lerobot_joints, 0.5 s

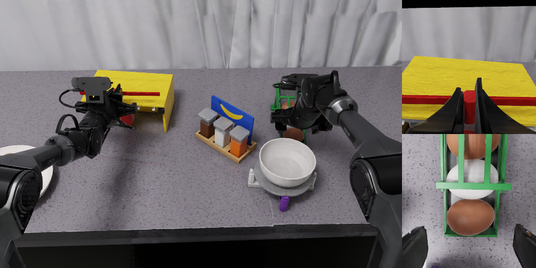R joints 8 103 -88 -4 54 11, 450 -244 79, 44 -2 -90, -3 -100 0, 78. L joints -10 97 -59 -7 -23 2, 507 212 143, 98 -11 -18, -11 -99 6, 15. Camera -251 0 726, 72 0 -69, 0 -100 0
{"right_j1.pos": 7.8, "right_j2.pos": 103.3, "right_j3.pos": -88.2, "right_j4.pos": -4.2, "right_j5.pos": 53.7, "right_j6.pos": 11.3, "right_grip.pos": 78, "left_j1.pos": -10.2, "left_j2.pos": 97.3, "left_j3.pos": -59.3, "left_j4.pos": -6.9, "left_j5.pos": -23.4, "left_j6.pos": 1.6, "left_grip.pos": 15}

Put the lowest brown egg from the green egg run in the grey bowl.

{"right_j1.pos": 7.8, "right_j2.pos": 103.3, "right_j3.pos": -88.2, "right_j4.pos": -4.2, "right_j5.pos": 53.7, "right_j6.pos": 11.3, "right_grip.pos": 78, "left_j1.pos": -10.8, "left_j2.pos": 97.6, "left_j3.pos": -56.5, "left_j4.pos": -6.8, "left_j5.pos": -26.3, "left_j6.pos": 0.4, "left_grip.pos": 0}
